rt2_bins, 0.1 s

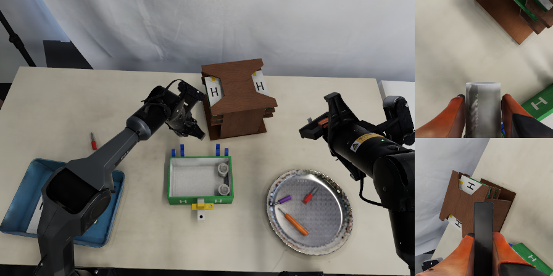R 292 -250 398, 71 6 -70, -60 -46 -65, 14. L 427 53 145, 29 -10 -95, -55 -83 -8, 29. Camera 7 -12 878, 46 -1 -89, 3 -100 2

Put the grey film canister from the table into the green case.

0 128 128 128 128 128 128 255 118 124 126 129 130 136 255
